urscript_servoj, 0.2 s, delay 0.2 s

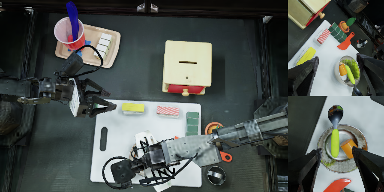R joints 15 14 4 2 53 -8, -138 -9 131, -13 28 -95, 92 40 0, 45. L joints 5 -24 55 -11 -6 -34, 31 93 199, 7 -90 -44, -68 -37 64, 60. Camera -143 -11 924, 25 1 -97, 4 -100 0
servoj([0.2631, 0.2359, 0.0654, 0.0389, 0.9337, -0.1381]) # right
rq_move(67) # right
servoj([0.0815, -0.4272, 0.9675, -0.2005, -0.1071, -0.5929]) # left
rq_move(6) # left

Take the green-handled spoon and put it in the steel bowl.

servoj([0.2615, 0.2176, 0.0488, 0.0427, 0.9449, -0.1387]) # right
rq_move(0) # left
